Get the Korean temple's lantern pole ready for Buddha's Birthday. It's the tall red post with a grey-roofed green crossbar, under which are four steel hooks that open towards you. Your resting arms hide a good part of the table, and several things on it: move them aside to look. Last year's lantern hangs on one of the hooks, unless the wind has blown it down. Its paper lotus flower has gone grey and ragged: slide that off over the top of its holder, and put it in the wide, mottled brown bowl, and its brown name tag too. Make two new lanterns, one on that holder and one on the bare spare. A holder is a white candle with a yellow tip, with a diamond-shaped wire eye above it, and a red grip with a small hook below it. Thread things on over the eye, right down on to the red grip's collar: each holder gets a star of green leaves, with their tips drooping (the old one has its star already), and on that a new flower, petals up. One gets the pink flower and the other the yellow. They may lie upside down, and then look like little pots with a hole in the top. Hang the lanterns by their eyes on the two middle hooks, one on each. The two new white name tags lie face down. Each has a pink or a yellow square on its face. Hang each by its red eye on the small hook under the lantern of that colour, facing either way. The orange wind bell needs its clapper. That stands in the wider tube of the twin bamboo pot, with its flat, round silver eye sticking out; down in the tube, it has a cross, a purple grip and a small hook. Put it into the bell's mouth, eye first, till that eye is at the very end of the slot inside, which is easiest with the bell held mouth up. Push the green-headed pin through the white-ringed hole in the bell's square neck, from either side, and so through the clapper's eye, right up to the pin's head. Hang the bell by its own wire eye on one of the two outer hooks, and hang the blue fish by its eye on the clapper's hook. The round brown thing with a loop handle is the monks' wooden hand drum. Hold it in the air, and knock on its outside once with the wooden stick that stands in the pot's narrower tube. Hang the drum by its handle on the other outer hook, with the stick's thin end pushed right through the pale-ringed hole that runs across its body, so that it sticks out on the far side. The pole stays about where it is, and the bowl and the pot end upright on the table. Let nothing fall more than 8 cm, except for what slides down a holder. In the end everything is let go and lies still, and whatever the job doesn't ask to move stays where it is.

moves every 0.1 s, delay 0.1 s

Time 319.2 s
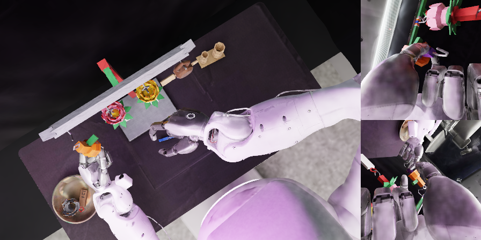C585 R483685244444570456550486414030e597622269 L438695242536449578428538558011e494719133

L501499498495504496492
L500499499497503498492
hold
hold
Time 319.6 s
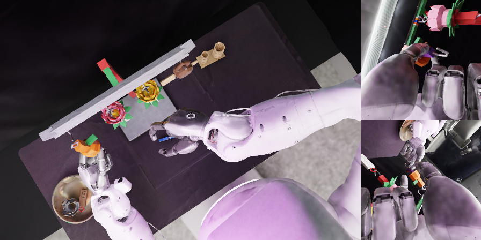C585 R483685244444570456550486414030e597622269 L439694241537451578432543559011e493718132

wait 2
L500500502
L499499503
L500499502
L500500503
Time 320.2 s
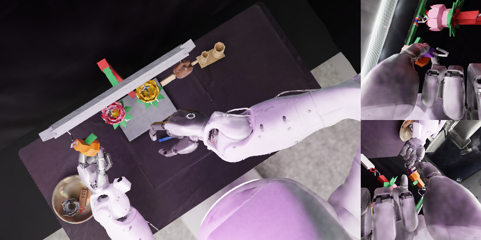C585 R483685244444570456550486414030e597622269 L438694242538450578432543560011e493718133

L499500504
L498499503
L498500502
L499501503
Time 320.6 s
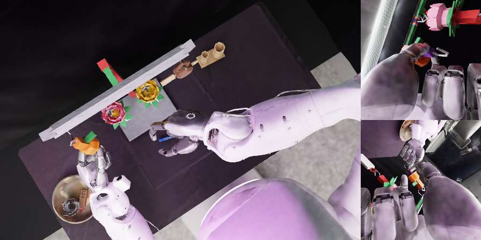C585 R483685244444570456550486414030e597622269 L438694243538450578432543560011e492718134

L499501503
L498500502
L498501503
L499501503
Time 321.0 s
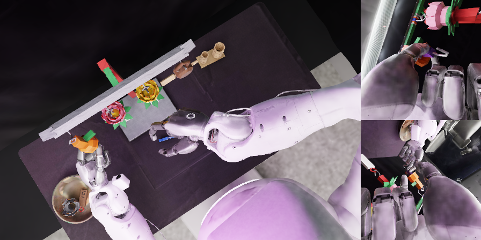C585 R483685244444570456550486414030e597622269 L437694245537451578432543560011e492718135

L499501502
L499501502
L500501502
hold
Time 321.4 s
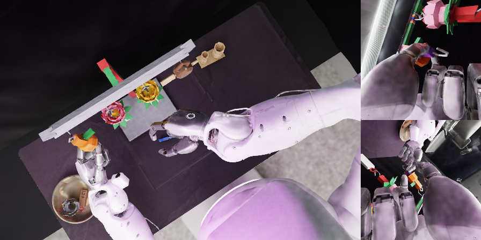C585 R483685244444570456550486414030e597622269 L437695245537451578432543560011e491718136

hold
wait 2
L498501502501500501492
L497502504
L498501503501501501492
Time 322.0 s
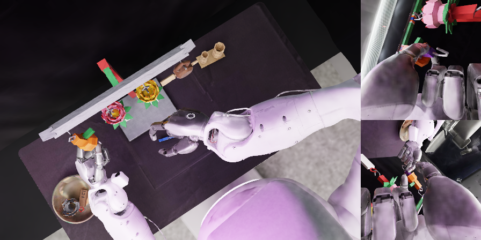C585 R483685244444570456550486414030e597622269 L436695246538450578432542560011e491718137

L498501502
L498502502501501501492
L498502503
L499501502
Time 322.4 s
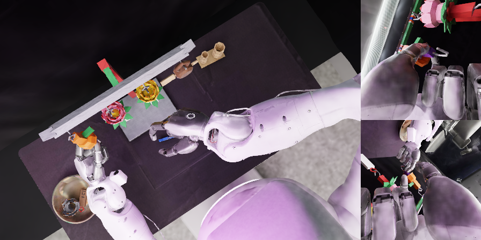C585 R483685244444570456550486414030e597622269 L435696247540450577432540562011e489717138

L499501501501501501492
L498501502
L498501503501501501492
L498501502
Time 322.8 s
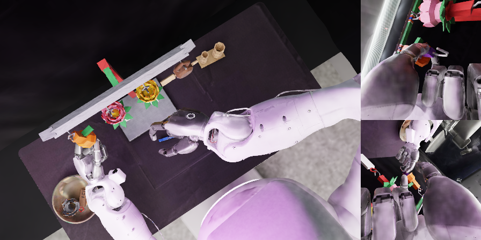C585 R483685244444570456550486414030e597622269 L434697248541449575433539563011e488717140

L498501502501500501492
L498502502502501501492
L498501502
L499500502
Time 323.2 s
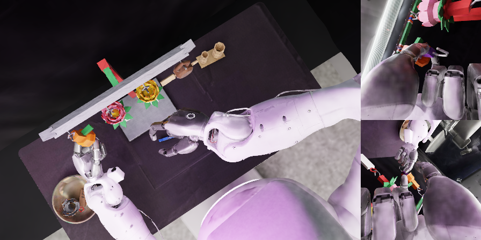C585 R483685244444570456550486414030e597622269 L434697249543448574433537564011e487716142

L499501501501501501492
L498502501502501502492
L498502502502501502492
hold
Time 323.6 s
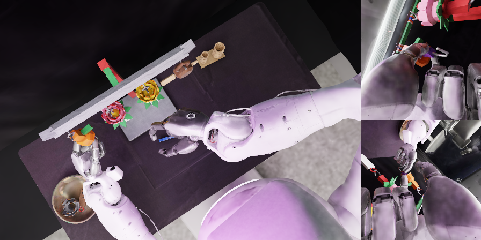C585 R483685244444570456550486414030e597622269 L433698250545447572433534566011e485716143

hold
hold
hold
L500500500500500500526
L500500500500500500526
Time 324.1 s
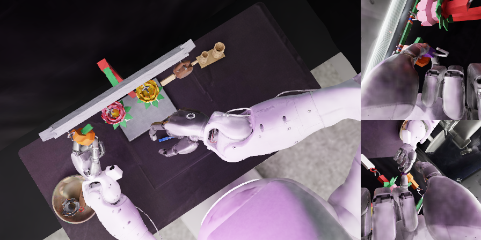C585 R483685244444570456550486414030e597622269 L433698250545447572433534566015e485716144

L500500500500500500516
hold
hold
hold
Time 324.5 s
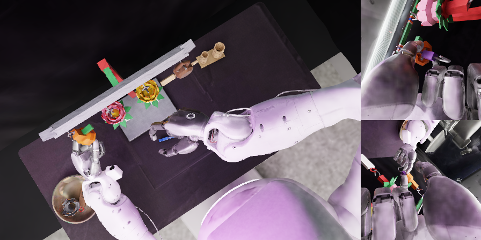C585 R483685244444570456550486414030e598622269 L433698250545447572433534566031e485716144

hold
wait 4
R505501503500500500540 L498501499
R510502506500500500540 L497503498
R511503507501500500536 L496503497
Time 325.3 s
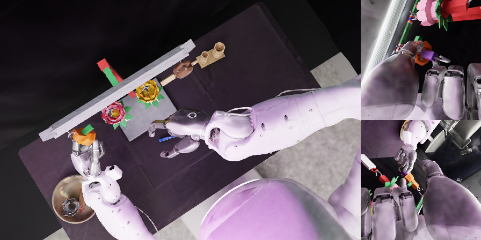C585 R485685245444570456550486414067e600622269 L432699250545447572433534566031e485715144

R511503507501499500522 L496503497
R511502507500499501509 L496503497
R511502507 L496503497
R512503506 L496503497
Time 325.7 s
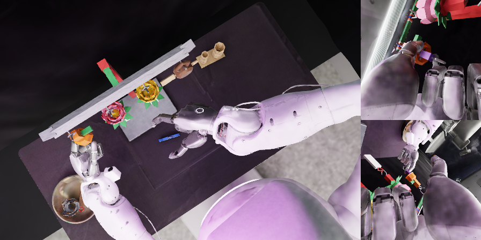C585 R490687248443570456550487415087e605623269 L431700248545448572433534566031e484715144

R509502505 L496502498
R509502506 L496502498
R511503506 L496503497
R511503506 L496504497
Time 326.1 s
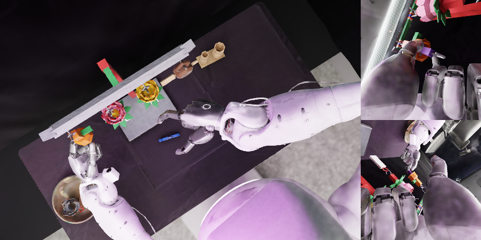C585 R495688251443570456550487415088e610624269 L429702247545447572433534566031e483715144

R511503507 L495504497
R511503507 L495504497
R511502507 L496504497
R512502507 L496504497
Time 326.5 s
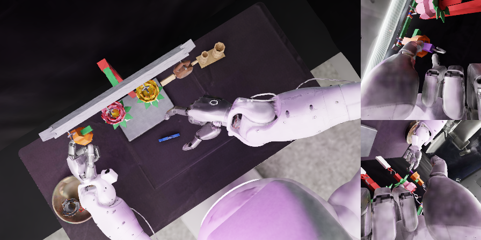C585 R500689254443570456550487415088e615625269 L427703246545447572433534566031e482714144

R509502505 L496503497
R509502505 L499504498499501502500
R511503506 L501505499498501503500
R511503507 L501506499499501503500
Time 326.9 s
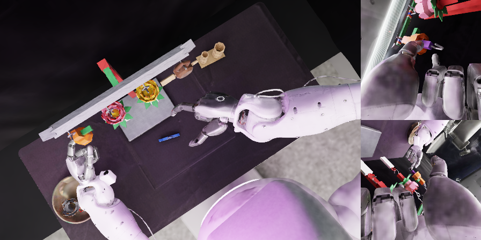C585 R504690256443570456550487415088e620626268 L427705245547450572433533567031e481714144

R511503506 L501506498499502503500
R511503506 L502505499498502503500
R511502507 L502506499498501503500
R512502507 L501506499499501503500
